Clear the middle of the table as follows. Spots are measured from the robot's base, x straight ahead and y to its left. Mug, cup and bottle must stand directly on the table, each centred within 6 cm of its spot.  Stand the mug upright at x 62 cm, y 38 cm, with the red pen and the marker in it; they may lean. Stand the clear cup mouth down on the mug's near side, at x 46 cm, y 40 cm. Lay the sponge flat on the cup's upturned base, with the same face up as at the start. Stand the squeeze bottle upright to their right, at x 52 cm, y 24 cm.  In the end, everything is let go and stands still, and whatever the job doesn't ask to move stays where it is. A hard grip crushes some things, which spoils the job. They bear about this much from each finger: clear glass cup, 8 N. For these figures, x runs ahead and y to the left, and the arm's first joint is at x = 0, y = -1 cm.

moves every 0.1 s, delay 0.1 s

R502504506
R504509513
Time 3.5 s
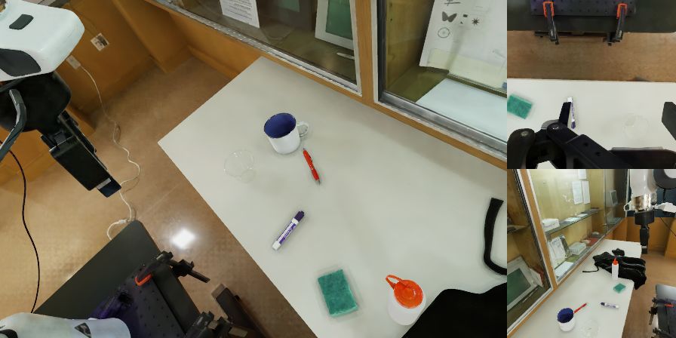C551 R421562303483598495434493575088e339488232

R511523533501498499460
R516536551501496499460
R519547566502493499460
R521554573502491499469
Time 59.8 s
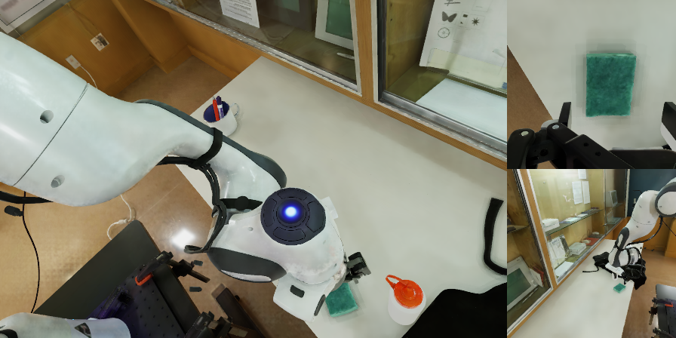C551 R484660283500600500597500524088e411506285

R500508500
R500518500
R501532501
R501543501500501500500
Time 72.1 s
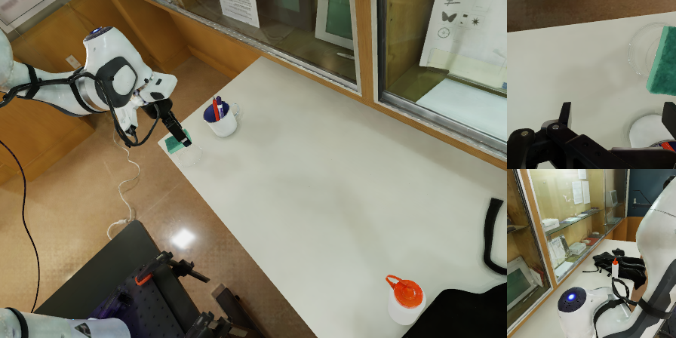C551 R393641391503600495448506585088e370501306

R569494432480469494500
R569493433480469495500
R570493434479469496500
R572492434478469497500
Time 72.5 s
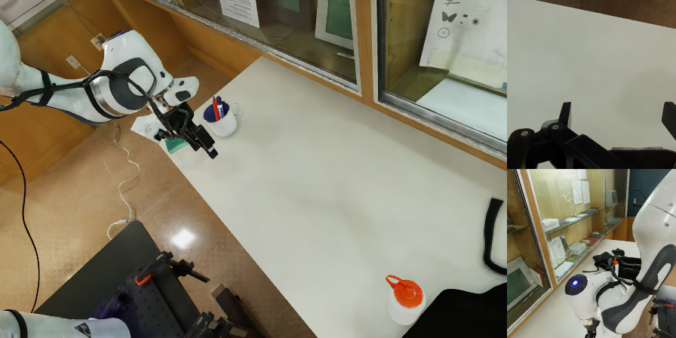C551 R417641368513597478423524559088e376498301

R572492434477469498500
R573491435477470499500
R573491436476471501500
R574491437475471502500
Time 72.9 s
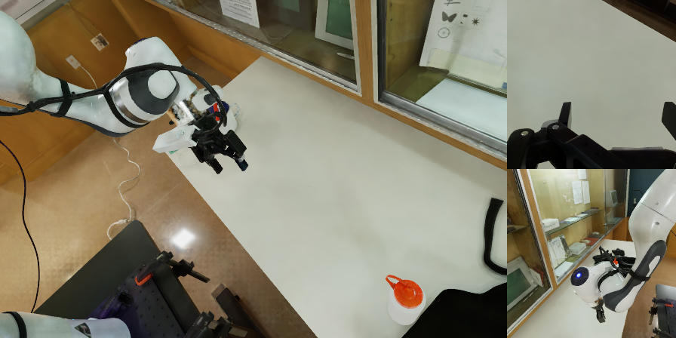C551 R438641348522590463409533526088e380498299

R575492438474472503500
R576494439474473503500
R577496439473474504500
R579496441472474504500
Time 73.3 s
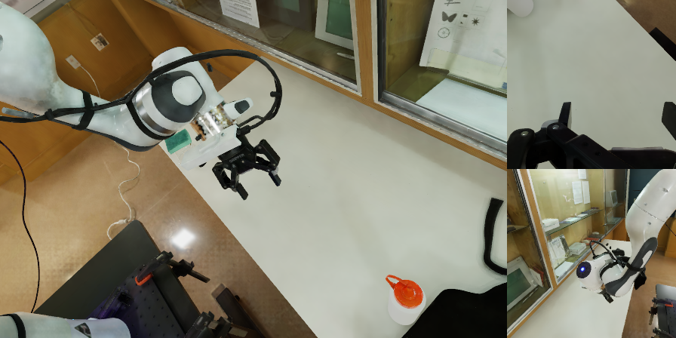C551 R458639328529582451405529491088e386499298

R581495442471475505500
R582494444470476505500
R583494445472478505500
R584494445473481505500e535529510
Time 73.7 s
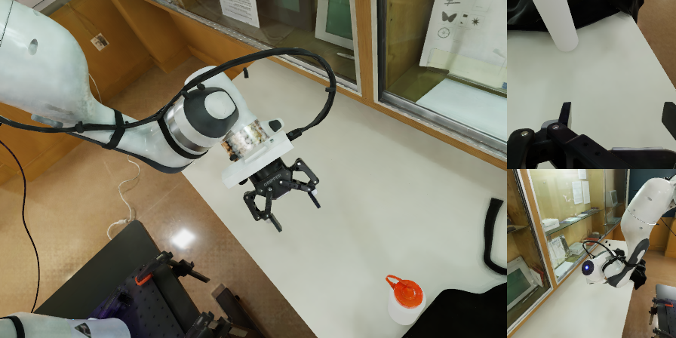C551 R479638308537571439409514462088e393503299

R578503449479486503500e537531509
R571513452484490501500
R554518466490493499500
R541520481494495498500
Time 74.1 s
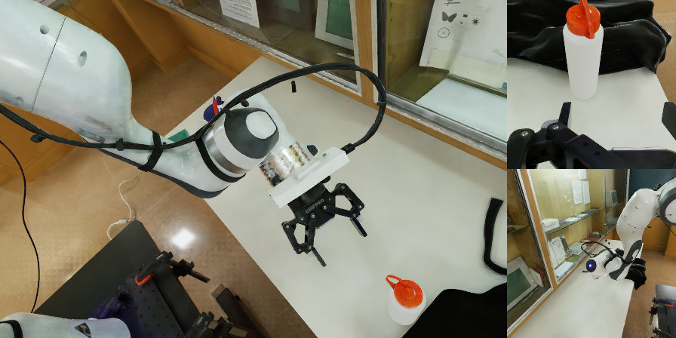C551 R495639292540562432414501450088e401508299

R529513495496495497500
R523505504497496496500
R520500508498496496500
R518497508498496495500
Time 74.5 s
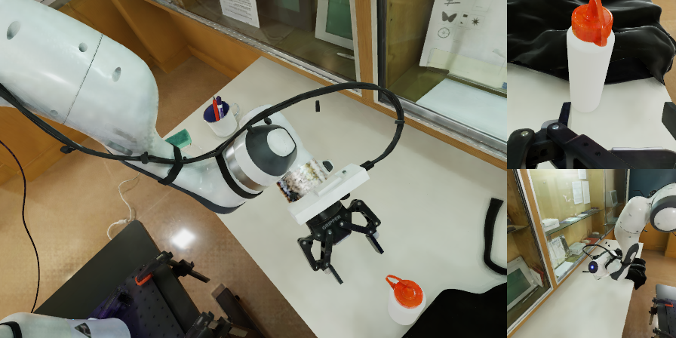C551 R501645286540560431414497448088e407514301

R517496507498496496500
R516497506498497496500
R513498505499498496500
R509499503499499497500
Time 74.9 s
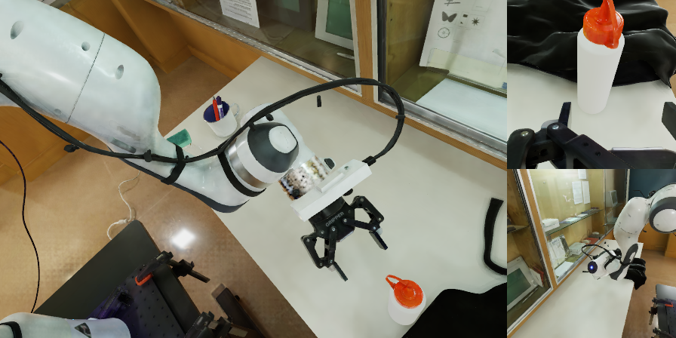C551 R504644287542559431416498446088e407514301

R505500501
hold
hold
hold
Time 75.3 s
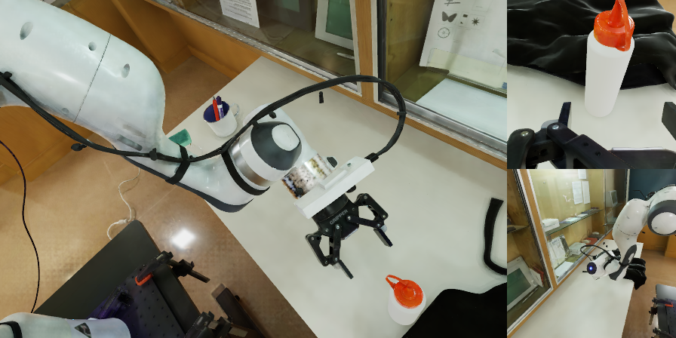C551 R506644288544557431416499445088e407516302

hold
hold
hold
hold
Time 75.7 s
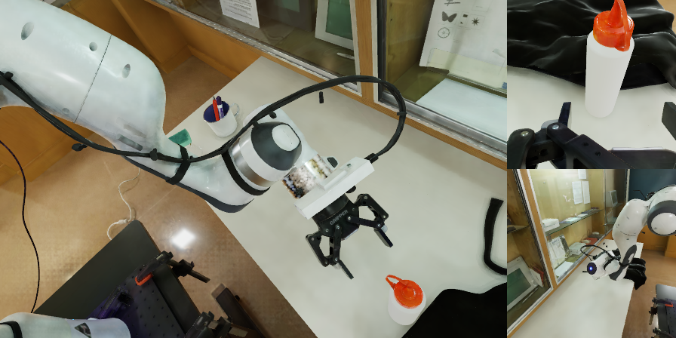C551 R506645287544557431416500446088e407516302

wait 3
R503502493
R508505487
R516512475
R523518465
R525521462
R525522465
